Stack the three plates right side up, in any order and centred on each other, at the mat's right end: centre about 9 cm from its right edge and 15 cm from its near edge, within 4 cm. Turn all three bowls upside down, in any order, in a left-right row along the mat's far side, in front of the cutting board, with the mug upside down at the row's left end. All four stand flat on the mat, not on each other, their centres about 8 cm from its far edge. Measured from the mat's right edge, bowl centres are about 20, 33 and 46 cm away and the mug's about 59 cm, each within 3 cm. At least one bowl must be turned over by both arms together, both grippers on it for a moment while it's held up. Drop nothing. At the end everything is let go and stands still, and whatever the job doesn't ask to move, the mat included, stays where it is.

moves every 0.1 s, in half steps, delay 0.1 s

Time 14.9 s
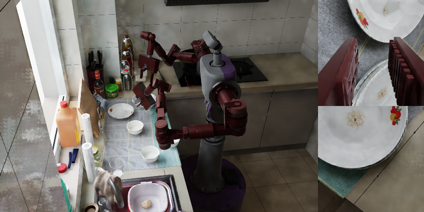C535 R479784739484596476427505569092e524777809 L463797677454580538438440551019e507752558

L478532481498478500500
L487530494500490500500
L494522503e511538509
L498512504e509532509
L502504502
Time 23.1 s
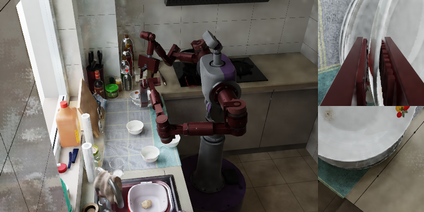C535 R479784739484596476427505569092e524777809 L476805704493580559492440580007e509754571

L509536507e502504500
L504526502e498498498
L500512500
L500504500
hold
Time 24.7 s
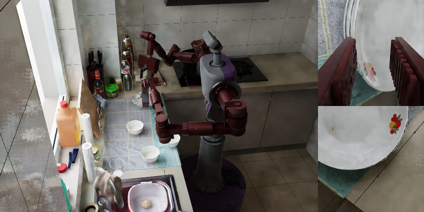C535 R479784739484596476427505569092e524777809 L478798699494581558495442581022e507747569

L502466430464536516512
L503480422458544519500
L501488416454548519500
L502492414453548521500
L502494414453548521500
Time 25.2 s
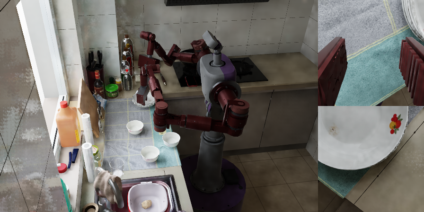C535 R479784739484596476427505569092e524777809 L479793677496597524539480590034e506730572

L502494414451548521500
L501492418453548521500
L501496422455546521500
L500500426458542519500
L498516449473528511500
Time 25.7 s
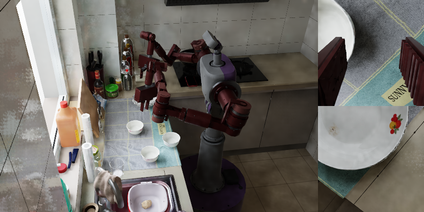C535 R479784739484596476427505569092e524777809 L480792655480597486574524563034e507720575

L495530471485514506500
L498528486494506503500
L498522496
L498512500
hold
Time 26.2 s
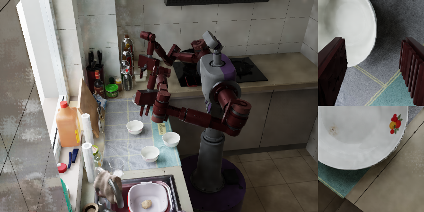C535 R479784739484596476427505569092e524777809 L479798651476595481577531556034e507719575

hold
hold
L496518498
L490536497
L487556492
L483572490
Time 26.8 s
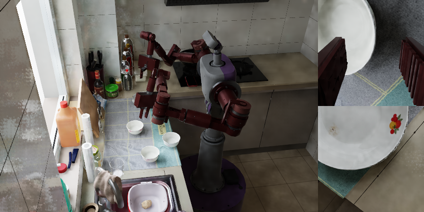C535 R479784739484596476427505569092e524777809 L477805650476595481577531556034e507723575

L485562490
L489546493
L494524495500500500466
L498510498500500500466e498518496
L500504500500500500488e498514496
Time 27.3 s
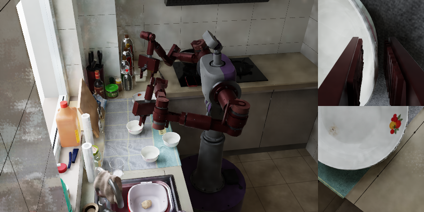C535 R479784739484596476427505569092e524778808 L474815649476595481577531556006e506728574

hold
hold
hold
R494496483495506493500 L498484498
R490490467489512489500 L496468498
R477476433480526478500 L493440493510498499496
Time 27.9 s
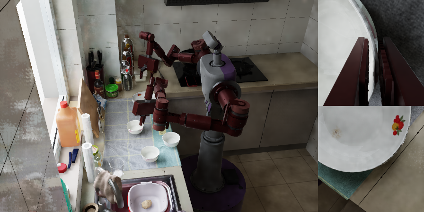C535 R478783736487596473431511572092e520778804 L475813649476595481577530556006e506728570

R466466404470540464500 L487414489518496498496
R462460385466542460500 L480404480530494497496
R461460381464542460500 L478402477543490497496
R461458379464544460500 L475404473557486494496
R461458381464546458500 L473404471567486493496e519556343
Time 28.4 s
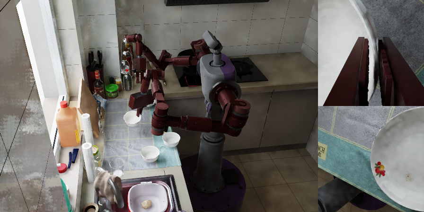C535 R468773707504585447477552582092e507782784 L470788645480597513574507567006e507727548

R459458381464544458500 L470406466569484492496e533580349
R459458383462544460500 L470408466571484492496
R461460383462546460500 L472406467571484492496
R460460385464544458500 L472410467569484492496
R459460383464544458500e508540406 L472406467571484492496
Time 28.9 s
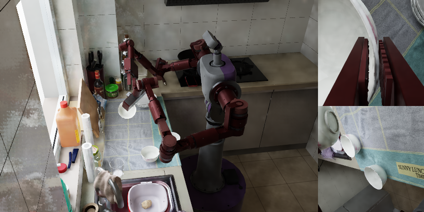C535 R456762676503559420535575556092e504788764 L462762638480571568563456564006e517746515

R458460385464546460500e517542401 L472406467572484490496
R462460387466544460500 L473416469563486491496
R464462393468542462500 L477426471557486492496
R474474425477528475500 L486454482537490496496e530560497
R485484452484518484500 L493478491518496498496e515538506
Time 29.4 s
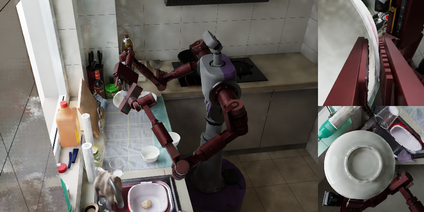C535 R446752649486536408574566514092e508796745 L456742630473528592552424539006e529765504

R492494477493508491500 L498492498508500499496
R498500496e504502484
Re503502488
hold
hold
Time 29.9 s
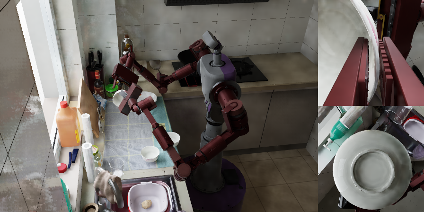C535 R445751647484533407577564509092e509798740 L456741630473525593552422536006e531769504

hold
R503498488
R507498477500502500500
R513496459502504500500
R516496447
R511498453e507500458
